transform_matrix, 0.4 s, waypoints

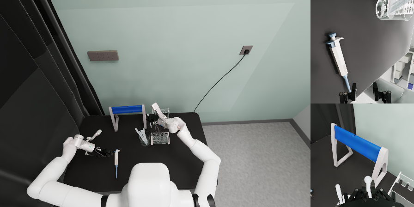R 586 18 316, 65 63 -43, 69 -72 -1, 8. L 358 325 142, -5 -70 -71, -2 -71 71, 35. Camera -87 -31 1228, 66 0 -75, -2 -100 -1
right matrix: 0.318 0.690 0.650 0.586 0.293 -0.724 0.625 0.018 0.902 -0.009 -0.432 0.316; gripper: 0.008
left matrix: 0.998 -0.015 -0.055 0.358 -0.049 -0.708 -0.704 0.325 -0.028 0.706 -0.708 0.142; gripper: 0.035

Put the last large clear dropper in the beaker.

right matrix: 0.383 0.694 0.609 0.538 0.368 -0.720 0.589 0.082 0.847 -0.001 -0.532 0.331; gripper: 0.005
left matrix: 0.998 -0.015 -0.055 0.358 -0.050 -0.708 -0.704 0.325 -0.029 0.706 -0.708 0.142; gripper: 0.036
